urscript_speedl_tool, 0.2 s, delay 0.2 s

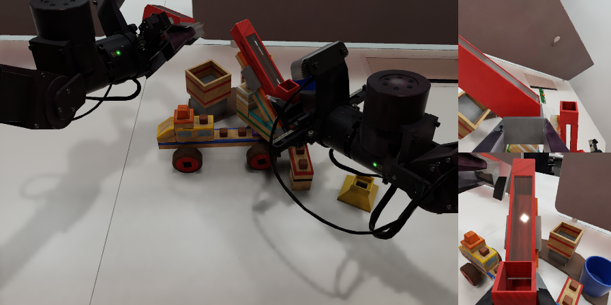R 88 367 443, -58 22 78, 80 -5 60, 24. L -62 314 518, 69 13 72, 55 -73 -40, 31. Camera 533, 2 74 68, 100 -2 0

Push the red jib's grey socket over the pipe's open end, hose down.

speedl(in_tool([0.000, 0.000, 0.000, 0.00, 0.00, 0.00]), a=5) # right
rq_move(255) # right
speedl(in_tool([-0.036, 0.060, 0.060, -0.26, 0.41, -0.22]), a=5) # left
rq_move(255) # left
